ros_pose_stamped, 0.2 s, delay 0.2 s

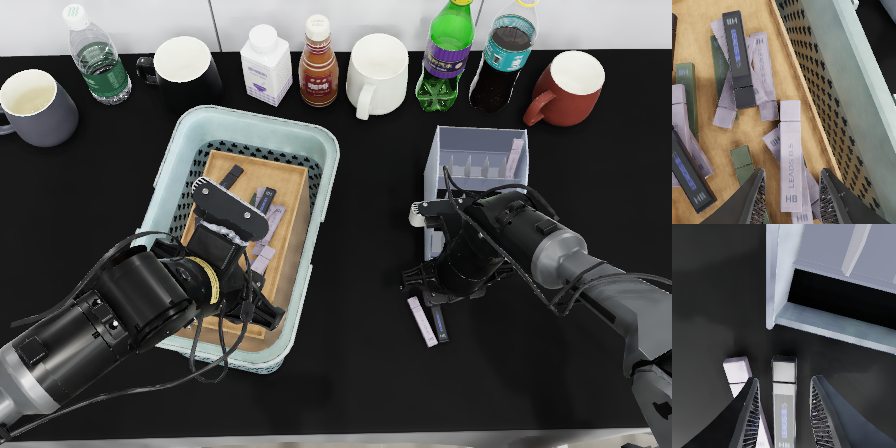R 253 -159 30, -2 14 -99, 12 -98 -14, 25. L 232 84 194, 38 -24 -89, -56 -83 -2, 28. Camera -5 4 856, 40 -3 -91, -6 -100 1
right_pose: {position: {x: 0.2535, y: -0.1591, z: 0.0299}, orientation: {x: -0.995, y: -0.063, z: 0.006, w: 0.072}}
right_gripper: {position: 0.0247}
left_pose: {position: {x: 0.2317, y: 0.0841, z: 0.1940}, orientation: {x: 0.929, y: -0.289, z: 0.224, w: 0.060}}
left_gripper: {position: 0.0277}

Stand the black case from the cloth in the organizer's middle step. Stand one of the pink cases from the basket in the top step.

right_pose: {position: {x: 0.2558, y: -0.1567, z: 0.0119}, orientation: {x: -0.994, y: -0.062, z: 0.022, w: 0.091}}
right_gripper: {position: 0.0236}
left_pose: {position: {x: 0.2375, y: 0.0805, z: 0.1717}, orientation: {x: 0.931, y: -0.283, z: 0.223, w: 0.062}}
left_gripper: {position: 0.0275}
